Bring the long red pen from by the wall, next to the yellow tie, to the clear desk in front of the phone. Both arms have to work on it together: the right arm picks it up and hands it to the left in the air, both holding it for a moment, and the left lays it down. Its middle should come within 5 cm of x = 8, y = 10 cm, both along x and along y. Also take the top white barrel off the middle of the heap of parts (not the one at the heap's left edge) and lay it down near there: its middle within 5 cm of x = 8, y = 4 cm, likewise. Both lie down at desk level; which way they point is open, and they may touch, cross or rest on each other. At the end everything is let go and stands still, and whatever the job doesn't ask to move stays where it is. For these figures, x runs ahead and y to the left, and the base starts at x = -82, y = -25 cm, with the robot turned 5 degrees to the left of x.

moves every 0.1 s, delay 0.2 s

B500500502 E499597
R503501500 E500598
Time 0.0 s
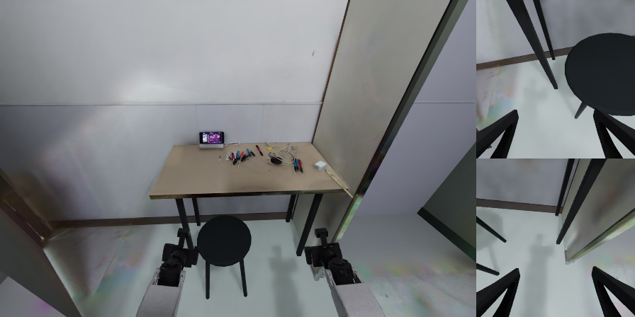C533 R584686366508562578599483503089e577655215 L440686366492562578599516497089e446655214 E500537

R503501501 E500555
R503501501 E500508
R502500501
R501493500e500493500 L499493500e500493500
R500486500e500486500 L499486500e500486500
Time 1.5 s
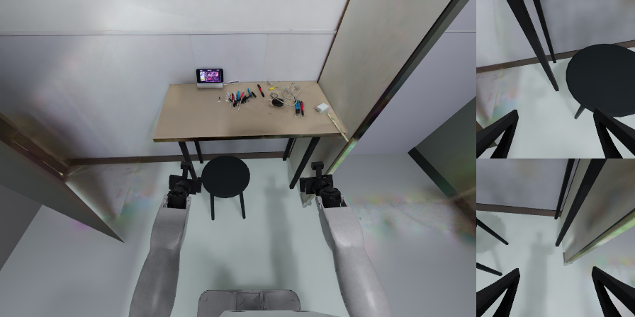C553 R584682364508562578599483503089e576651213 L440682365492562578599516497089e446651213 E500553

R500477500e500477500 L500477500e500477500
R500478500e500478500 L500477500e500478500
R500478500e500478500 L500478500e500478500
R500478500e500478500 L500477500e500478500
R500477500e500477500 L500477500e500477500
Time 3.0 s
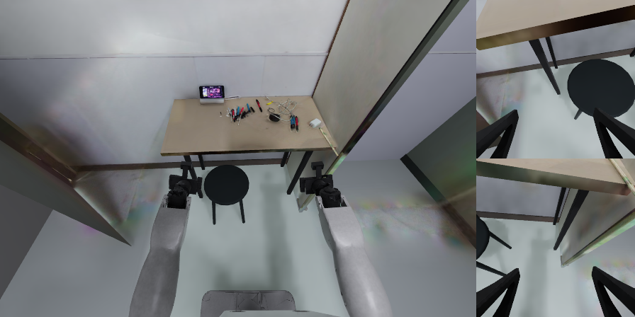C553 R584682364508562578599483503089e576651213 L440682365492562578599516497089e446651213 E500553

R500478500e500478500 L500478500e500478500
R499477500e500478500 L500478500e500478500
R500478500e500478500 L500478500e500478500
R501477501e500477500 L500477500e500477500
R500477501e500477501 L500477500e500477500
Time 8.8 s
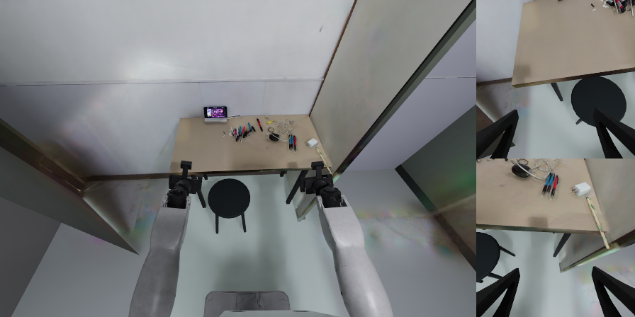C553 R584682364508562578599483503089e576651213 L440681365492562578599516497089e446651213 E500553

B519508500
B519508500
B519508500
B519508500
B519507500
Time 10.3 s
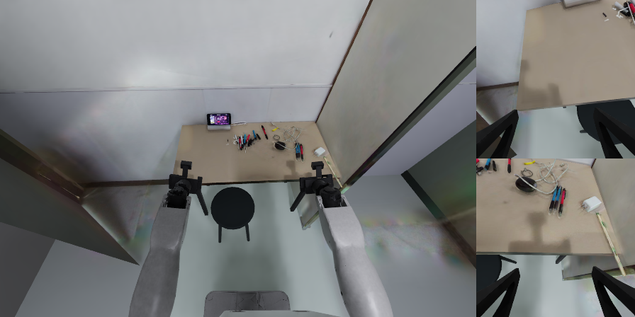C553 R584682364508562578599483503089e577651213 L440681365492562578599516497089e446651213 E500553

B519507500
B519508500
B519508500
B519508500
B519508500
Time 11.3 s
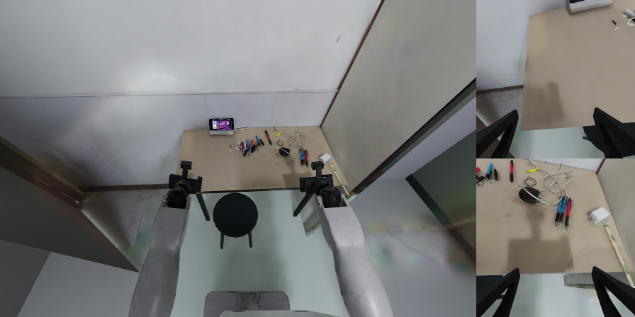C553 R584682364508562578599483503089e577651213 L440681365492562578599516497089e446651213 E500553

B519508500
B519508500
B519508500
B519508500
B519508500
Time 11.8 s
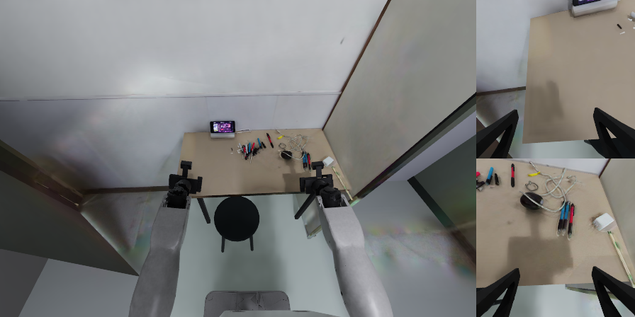C553 R584682364508562578599483503089e577651213 L440681365492562578599516497089e446651213 E500553

B519507500
B519507500
B519507500
B519508500
B519508500
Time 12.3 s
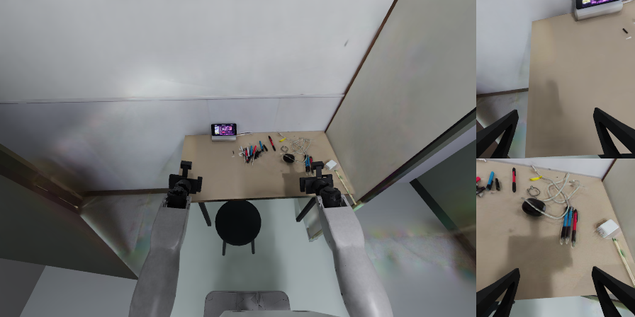C553 R584682364508562578599483503089e576651213 L440681365492562578599516497089e446651213 E500553

B519508500
B519508500
B519508500
B519508500
B519507500
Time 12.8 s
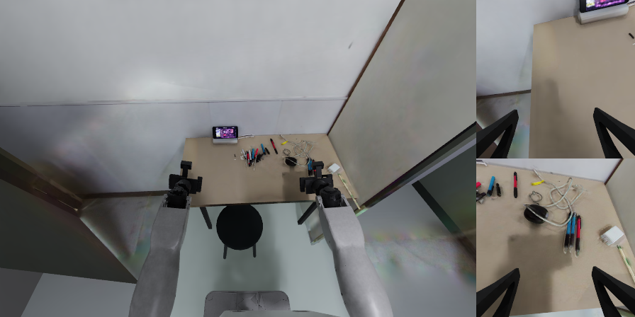C553 R584682364508562578599483503089e577651213 L440681365492562578599516497089e446651213 E500553

B519507500
B519507500
B519508500
B519508500
B519508500
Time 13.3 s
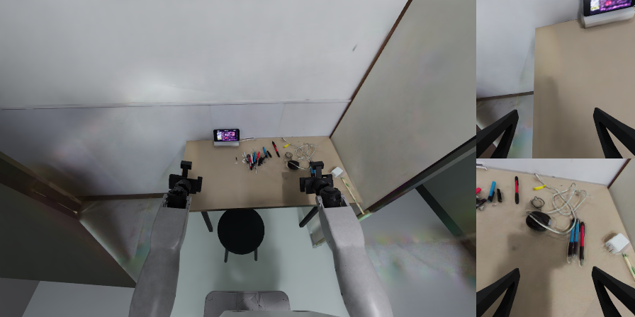C553 R584682364508562578599483503089e576651213 L440681365492562578599516497089e446651213 E500553

B519508500
B519508500
B519508500
B519507500
B514506500
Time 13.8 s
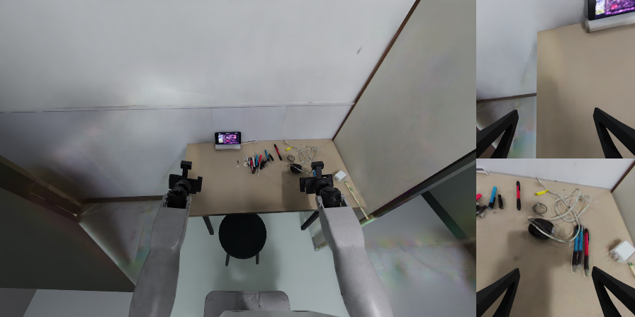C553 R584682364508562578599483503089e577651213 L440681365492562578599516497089e446651213 E500553

B509504500
B505502500
hold
hold
hold
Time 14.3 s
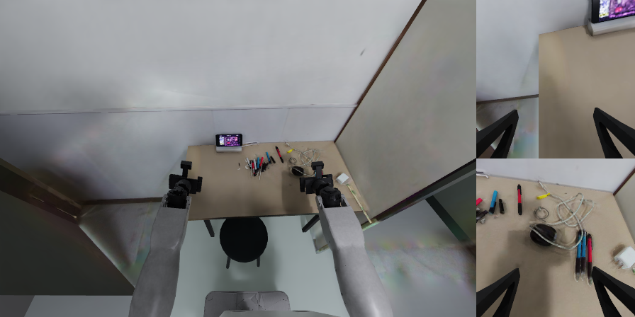C553 R584682364508562578599483503089e576651215 L440681365492562578599516497089e446651213 E500553

R494500513498499501492
R487502527496497502492
R489498526498497502500
R489494529498498502486
R486498530496497503486
R484505533494497503493
R487497527498498502500
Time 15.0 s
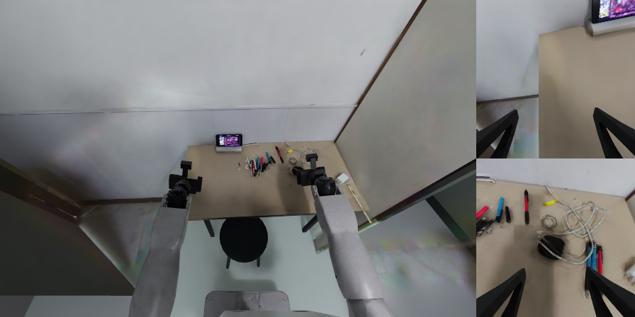C553 R579684375504568573599487508066e576650226 L440681365492562578599516497089e446651213 E500553

R489494528498498502487
R485499530496497503487
R483505533495496504493
R487497526498497503500
R488496527498498502486
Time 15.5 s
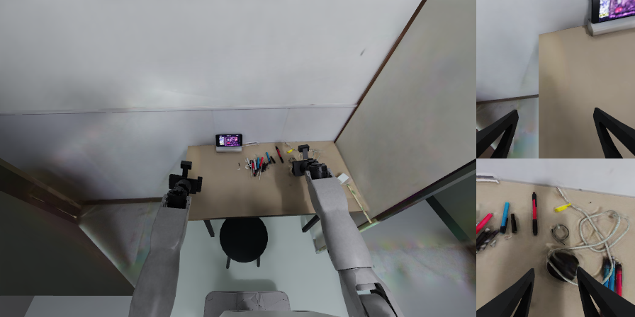C553 R572687389497573568599492514052e575647242 L440681365492562578599516497089e446651213 E500553

R485499531496498503486
R481505533494497503493
R486496526497497502500
R489498525499498502492
R491506523498498502492
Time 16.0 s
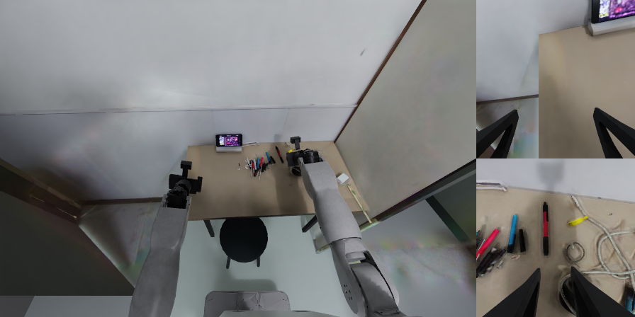C553 R565687402491577563598496519037e573641258 L440681365492562578599516497089e446651213 E500553

R490513519496498502495
R489508516497498502500
R493507512
R496505508
R498506504
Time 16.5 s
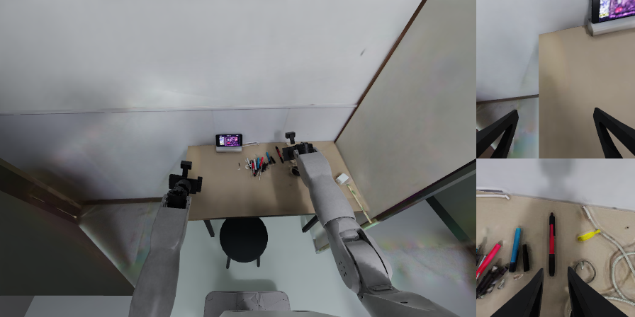C553 R563692410488579560598499521029e571636269 L440681365492562578599516497089e446651213 E500553

R497508502
R497508502
R496506503
R496504504
R497502503
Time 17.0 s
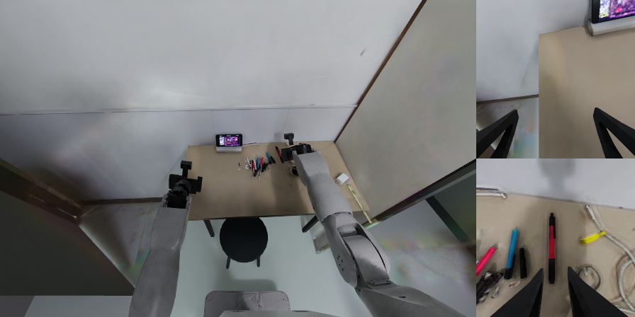C553 R562696411488579559598500521029e570634271 L440681365492562578599516497089e446651213 E500553

R497500502
R498499501
R498498501
R498498501
R498498501
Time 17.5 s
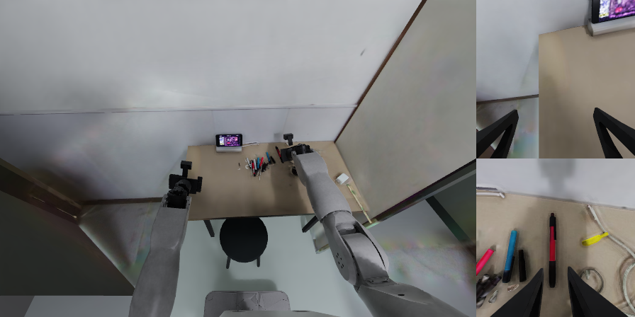C553 R562697411487579560598500521029e570633272 L440681365492562578599516497089e446651213 E500553

R498498501
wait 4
R499508501
R497517502
R496520501
R496517501
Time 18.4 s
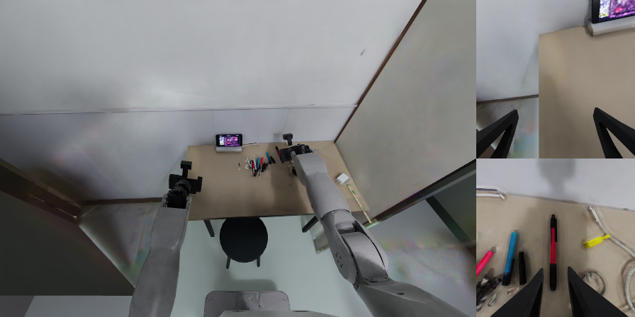C553 R562700412487579560598500521029e569632274 L440681365492562578599516497089e446651213 E500553

R498512502
R500509502
R500506501
R500505500
R499502500500500500471
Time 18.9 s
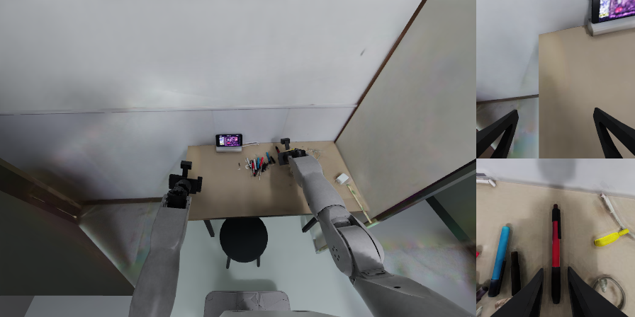C553 R561708413487579560598500521029e567630277 L440681365492562578599516497089e446651213 E500553

R499502499500500500471
R500502498500500500485
R501501498500500500493
R501501498499500500493
R502500499499500500493
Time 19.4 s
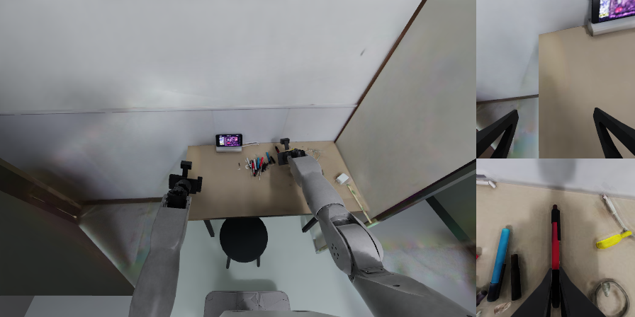C553 R560708413487578561598500521008e567631276 L440681365492562578599516497089e446651213 E500553

R501487498
R501475496
R497464496
R497466491
R500482492
R502495495
R503501497
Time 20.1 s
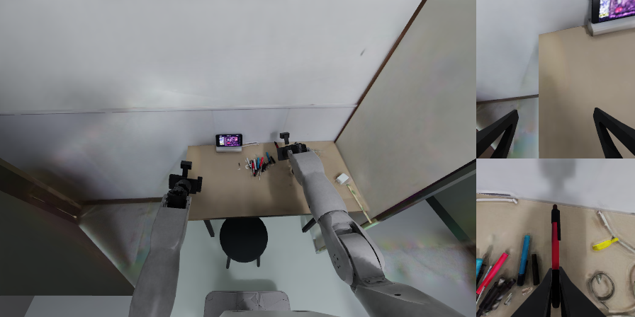C553 R556694411486578560597501522008e568634272 L440681365492562578599516497089e446651213 E500553

R503500499
R503500499
R503498500
R503498500
hold
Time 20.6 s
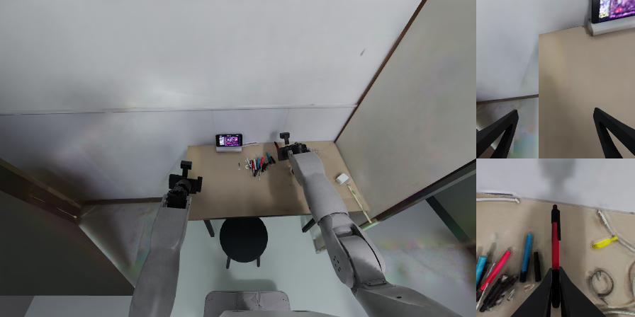C553 R557694411486579560598501522008e568634271 L440681365492562578599516497089e446651213 E500553

hold
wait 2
R491497495502500505493 L510498503500501496500
R483494491503501510493 L519497506501502491500
R474494485503500515493 L530496510501503486490
R466494482503499517493 L535494513501504483490
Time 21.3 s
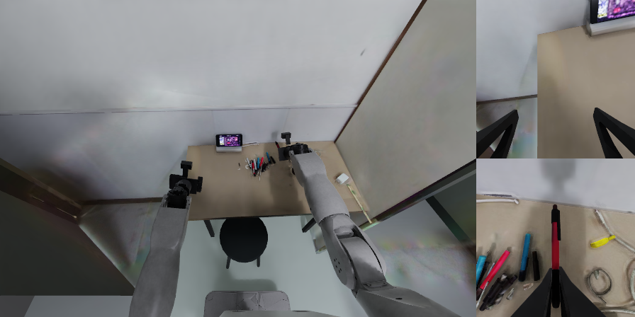C553 R557693410483577562598505520008e568636268 L443681365497562578599511495089e447651214 E500553

R474494488503500512493 L525494510501502488495
R473494488503500512493 L523494510501502489494
R470490487504500516493 L528495511501503486494
R478489491503500512493 L523497508501502489500
R476494487502500512493e497506485 L525495510502502489493
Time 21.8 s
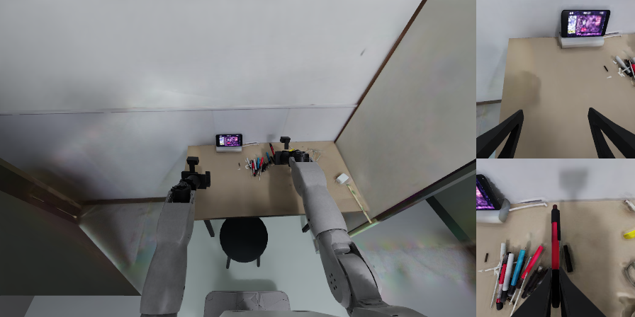C553 R545690403464566566593529522008e564641260 L458679370517560578599487489073e454651218 E500553

R471490486504500516493e496506482 L531494512502503485493
R479493489503499511493 L524494510501503488500
R479497487502500511493 L524494510501502489494e502498510
R473491486504500516493 L530494511501503485494e502498511
R475490489503500513493 L519497509501502490500
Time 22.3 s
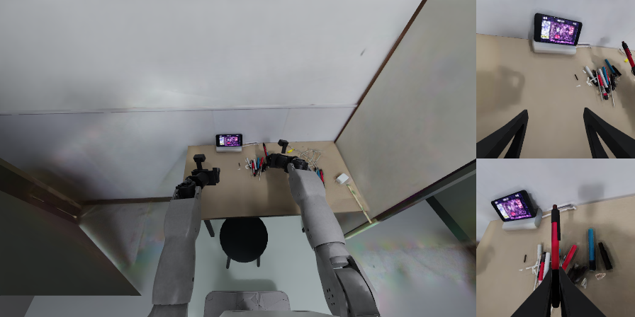C553 R535688397452555569586546523008e561644252 L471677374533553578593466485063e460651222 E500553

R475494487502500512493e496504486 L522495510501503490493
R471490486503500516493e496504485 L531494511501504486493
R479491489503499512493 L525493510501502488500
R481495488502500511493 L525494511501502489494e501497511
R476490488504501515493 L532494511502503485494e499497512
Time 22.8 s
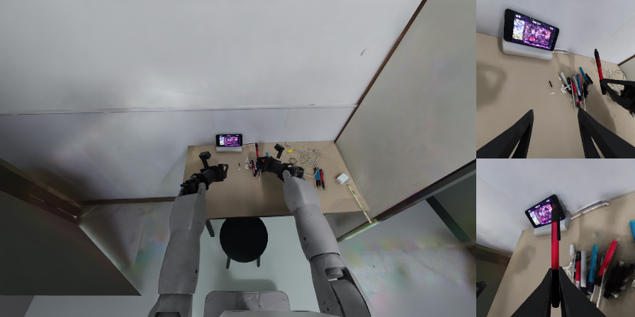C553 R522683391440537571571565527008e557646246 L483677378547545576583448480052e461651227 E500553

R478491490503500512493e497502489 L522496508501503490500
R479496490501499508493e503501492 L518497510501502490493
R486495493502500507493 L525495511501502486493
R499496498502502504493 L524491510501502488500
R499497499 L524495510501502491495e499496513
